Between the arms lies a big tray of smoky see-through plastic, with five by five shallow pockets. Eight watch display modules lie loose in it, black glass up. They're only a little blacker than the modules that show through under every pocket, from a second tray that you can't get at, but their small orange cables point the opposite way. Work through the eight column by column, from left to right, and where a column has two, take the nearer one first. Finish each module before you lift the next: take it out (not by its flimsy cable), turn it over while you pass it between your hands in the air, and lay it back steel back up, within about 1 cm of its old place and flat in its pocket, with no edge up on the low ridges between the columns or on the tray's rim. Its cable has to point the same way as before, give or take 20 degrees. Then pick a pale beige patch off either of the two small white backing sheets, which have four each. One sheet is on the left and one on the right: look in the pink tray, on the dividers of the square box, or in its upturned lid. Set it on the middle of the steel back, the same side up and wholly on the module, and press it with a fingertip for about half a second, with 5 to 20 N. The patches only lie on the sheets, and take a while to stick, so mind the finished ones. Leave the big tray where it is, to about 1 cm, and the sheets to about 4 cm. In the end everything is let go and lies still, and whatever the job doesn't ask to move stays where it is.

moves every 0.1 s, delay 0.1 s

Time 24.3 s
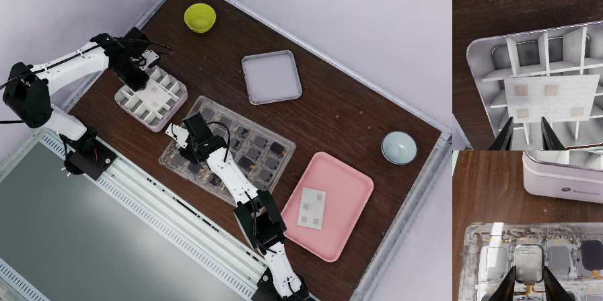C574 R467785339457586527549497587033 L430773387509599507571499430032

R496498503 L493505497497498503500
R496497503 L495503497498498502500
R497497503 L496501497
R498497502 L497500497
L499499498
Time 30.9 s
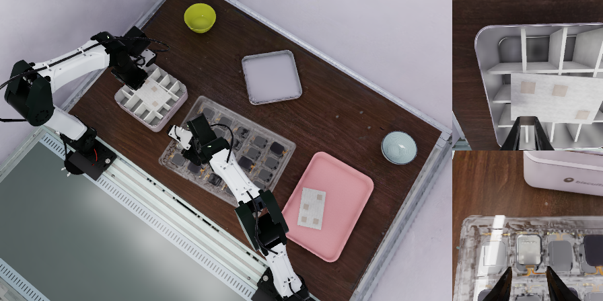C574 R470785337456586527548497588041 L429773387507599507578499437016

R522441501523495507500 L513491484505514496500
R524449501523493506500 L513498482504516498500
R530458492522492504500 L516499479504519499500
R532453493524492505523 L518498478504521498500
R531448495527491506523 L518497479504521498500
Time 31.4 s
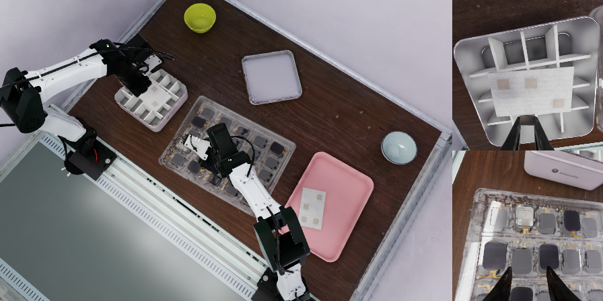C574 R484779331456582536544485588044 L434770381512599510567499426016

R528448493527489506516 L517498479504521498500
R528449492527488506500 L518498478504521498500
R528452492526488506500 L518499477504521498500
R528455490526488505500 L518499478504521498500
R528456488526488505500 L517500478504521498500
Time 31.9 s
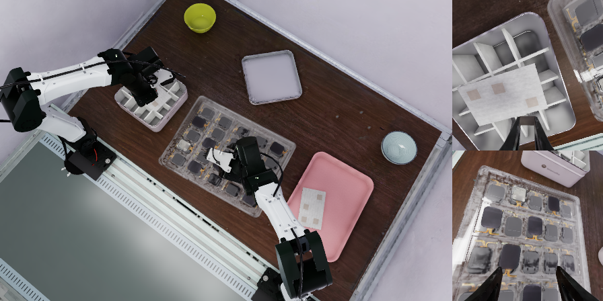C574 R500773325454575547538469587064 L441770373515599509548501412016

R528456487526487504500 L517501479504521498500
R528456487526487504500 L517502479504521499500
R528457486526486504500 L518503478503521499500
R528459484525486503500 L518503478503522499500
R527462482525485502500 L519502479503521499500
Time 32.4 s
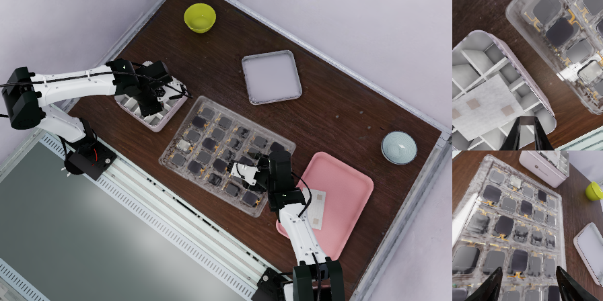C574 R516768319451566556532454583064 L447771365517598507526503404016

R527463481525485502500 L520500479503522498500
R527464480525485502500 L522499479504522497500
R525465480524485501500 L523496480504522496500
R525466479524484501500 L527494478504523496500
R524468476524483500500 L530493476504525495500
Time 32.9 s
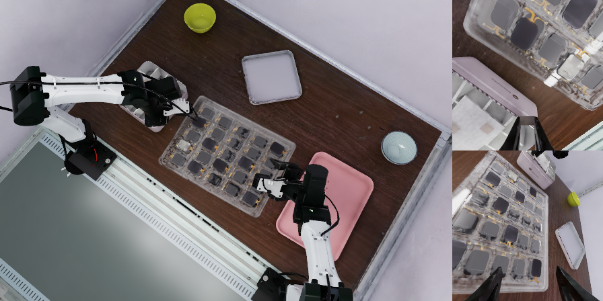C574 R533763313447556564525439575064 L452774356516599505503504400016

R516473477519485501500 L527492480503521495500
R501478481514487501500 L528493478503523495500
R489481486511488502500 L529493476503525495500
R485482489509490502500 L532495471503528496500
R487483491507492503500 L532497469503529497500
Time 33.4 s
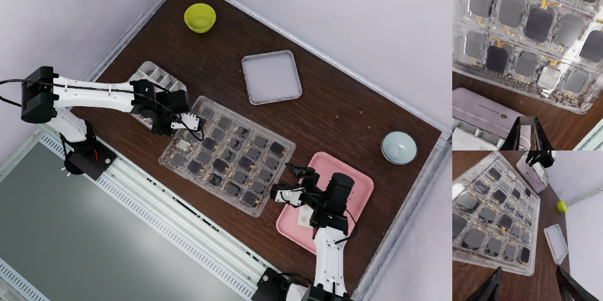C574 R542760309443549566519429568064 L460775348516599503477507403016

R488484492506494503500 L526502475502525499500
R489484492506495503500 L520506480501521500500
R491485494505496503500 L512511487500515502500
R494490496504497502500 L507511490500510503500
R497496499502498502500 L506509493500507502500
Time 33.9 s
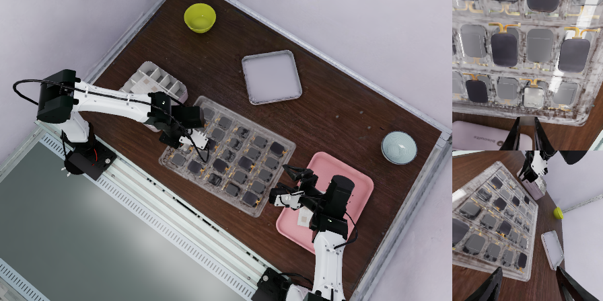C574 R540756307439544566517426565064 L465781341511599501455506411016

L506504493500506500500
L506501494499505499500
R501501502 L506500494499505499500
R502501502 L505501494499504500500
R502501502 L505502494499504500500
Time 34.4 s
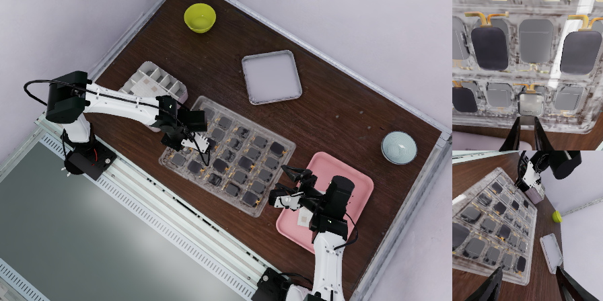C574 R539755306437542565517425564064 L464786341505600501453503412016

R501502502 L505502494499504500500
R501502501 L505500494499504499500
R501502501 L506497495499504498500
R501502500 L507494494499504498500
R501502500 L507493494499504497500
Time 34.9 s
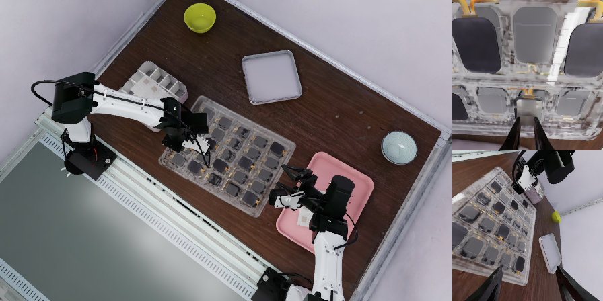C574 R539755307437542566516425564064 L464789341502600501453501412016

L507493494499504497500
L505493494499504497500
L505493495499503497500
L505494496499502498500
L504495498
